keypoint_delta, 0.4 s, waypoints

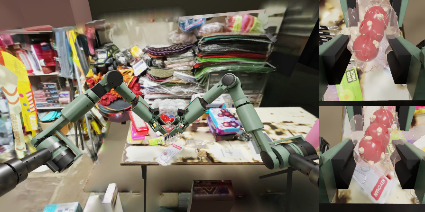R 61 486 565, -64 77 1, 2 0 100, 35. L 20 485 572, 65 76 -1, -1 1 -100, 36. Base. Camera 626, 0 53 85, 100 0 0

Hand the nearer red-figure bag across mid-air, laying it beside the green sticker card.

R500500500499500461501500539 L500500500500500506500500494 B500500500
